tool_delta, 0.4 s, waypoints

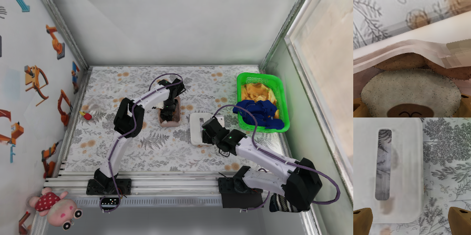R 185 854 387, 0 83 56, 100 -1 1, 71. L -36 933 549, -1 100 3, 26 -3 97, 66. Camera 952, 0 87 49, 100 -1 0

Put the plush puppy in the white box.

R500500500500500500499 L499500502500499501459
